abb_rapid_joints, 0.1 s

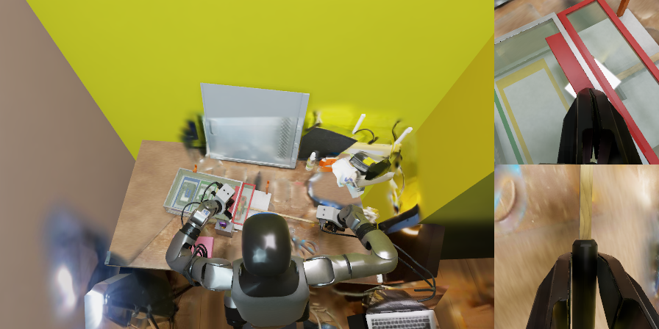R joints -23 -86 36 -9 27 22 52, 209 -255 56, 8 26 -96, 95 -30 -1, 18. L joints -37 57 -23 -14 -46 56 -16, 316 112 77, 48 -51 -71, -72 -69 1, 0. Camera -143 41 1156, 50 1 -87, -3 -100 -2
T_ROB_R: MoveAbsJ [-23.4,-85.5,35.6,-9.1,26.5,21.8,51.6], vmax, fine, tool0;
T_ROB_R: g_MoveTo 18.1;
T_ROB_L: MoveAbsJ [-36.7,56.8,-22.8,-14.3,-45.8,55.9,-16.0], vmax, fine, tool0;
T_ROB_L: g_MoveTo 0.0;

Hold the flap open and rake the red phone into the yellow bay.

T_ROB_R: MoveAbsJ [-25.6,-83.1,36.5,-14.9,26.2,30.0,49.4], vmax, fine, tool0;
T_ROB_R: g_MoveTo 0.0;
T_ROB_L: MoveAbsJ [-37.1,56.7,-23.2,-14.0,-46.0,56.9,-15.9], vmax, fine, tool0;
